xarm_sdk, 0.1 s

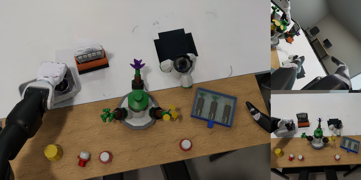R 392 -288 253, 70 72 4, 40 -44 81, 57, tips 1 85 170, 0 157 180, -12 94 122, -29 102 125, -46 105 121. L 600 245 53, -2 1 -100, 95 -30 -2, 12, tips -2 111 156, -2 151 161, 11 110 106, 31 106 108, 49 108 108. Camera 181 63 1005, 34 -5 -94, -15 -99 0
right.set_servo_cartesian([391.6, -287.6, 252.5, 86.9, -36.2, 137.7])
right.set_gripper_position(529)
right.move_thumb(0.7, 84.8, 170.1)
right.move_index(0.3, 156.9, 180.0)
right.move_middle(-12.2, 94.1, 122.2)
right.move_ring(-29.0, 101.9, 124.8)
right.move_little(-45.5, 105.5, 120.6)
left.set_servo_cartesian([600.5, 245.3, 52.7, -178.9, -0.2, 72.6])
left.set_gripper_position(119)
left.move_thumb(-2.1, 110.7, 156.1)
left.move_index(-2.5, 151.1, 160.7)
left.move_middle(11.4, 110.0, 106.3)
left.move_ring(30.6, 105.7, 107.7)
left.move_little(49.2, 108.5, 107.9)

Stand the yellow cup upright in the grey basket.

right.set_servo_cartesian([391.5, -287.6, 252.6, 86.8, -36.2, 137.9])
right.set_gripper_position(566)
right.move_thumb(0.7, 85.1, 170.0)
right.move_index(0.2, 156.2, 180.0)
left.set_servo_cartesian([594.5, 253.1, 98.9, -180.1, 2.3, 73.7])
left.set_gripper_position(206)
left.move_thumb(-2.0, 110.9, 156.0)
left.move_index(-2.5, 150.6, 160.6)
left.move_ring(30.7, 105.7, 107.7)
